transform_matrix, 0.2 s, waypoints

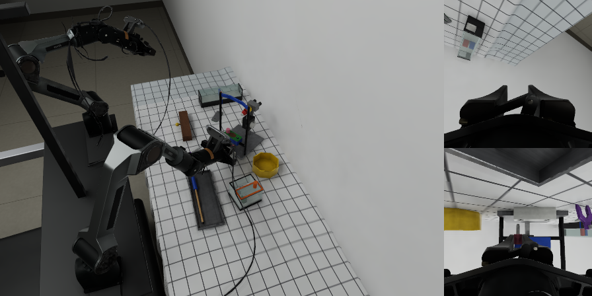R 442 20 59, 78 49 -39, -54 84 0, 13. L 236 423 254, 66 40 -63, -56 82 -7, 27. Camera 199 -694 836, 20 67 -72, 96 -28 0
right matrix: -0.331 -0.535 0.777 0.442 -0.210 0.845 0.492 0.020 -0.920 -0.001 -0.392 0.059; gripper: 0.013
left matrix: -0.491 -0.562 0.665 0.236 -0.397 0.824 0.404 0.423 -0.775 -0.066 -0.628 0.254; gripper: 0.027

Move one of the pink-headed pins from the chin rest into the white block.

right matrix: -0.338 -0.543 0.769 0.441 -0.218 0.840 0.497 0.020 -0.915 0.001 -0.403 0.056; gripper: 0.000
left matrix: -0.501 -0.553 0.666 0.236 -0.399 0.830 0.389 0.424 -0.768 -0.071 -0.636 0.254; gripper: 0.028
